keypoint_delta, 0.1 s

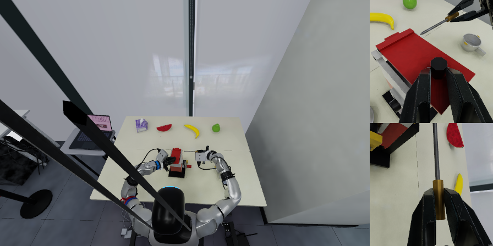R 67 818 473, -60 54 59, 6 -71 71, 11. L -92 787 407, 74 42 52, 62 -15 -77, 15. Camera 1005, -2 74 67, 100 3 0

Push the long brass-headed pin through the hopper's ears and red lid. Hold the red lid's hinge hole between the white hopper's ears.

R500500500501492507500507492 L503505499486511512505505488
